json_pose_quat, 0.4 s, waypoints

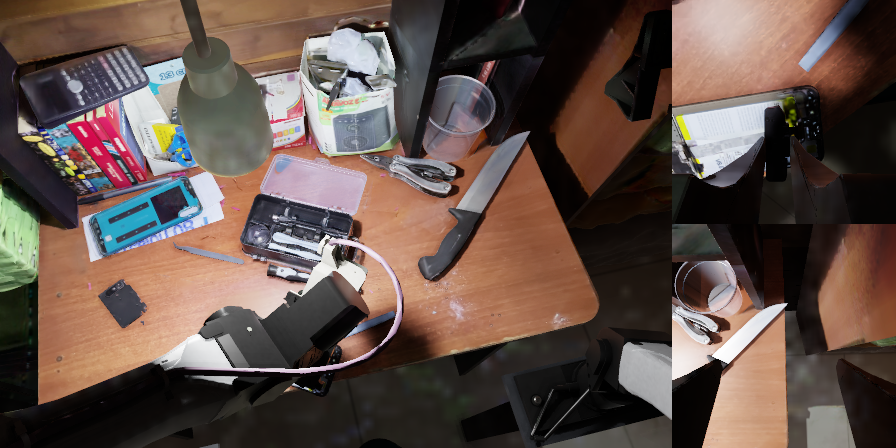R 276 -360 300, 82 -1 -57, -3 -100 -1, 87. L 120 59 36, 29 -30 -91, -66 -75 4, 18. Camera -23 57 762, 40 -9 -91, -22 -98 0
{"right": {"position": [0.276, -0.360, 0.300], "rotation": [0.001, -0.885, 0.015, -0.465], "gripper": 0.087}, "left": {"position": [0.120, 0.059, 0.036], "rotation": [0.092, 0.915, -0.343, 0.193], "gripper": 0.018}}

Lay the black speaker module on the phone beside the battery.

{"left": {"position": [0.118, 0.041, 0.047], "rotation": [0.085, 0.930, -0.278, 0.223], "gripper": 0.004}}
